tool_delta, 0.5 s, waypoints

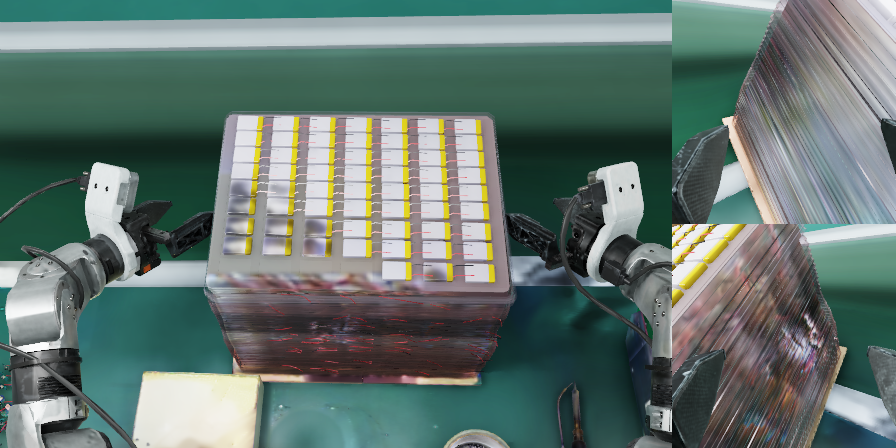R 195 714 435, -57 37 73, 81 40 43, 80. L -192 719 445, 61 37 70, 78 -41 -47, 81. Camera 925, -3 86 51, 100 3 0

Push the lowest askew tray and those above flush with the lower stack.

R501490502505500499502 L503511507496501502501
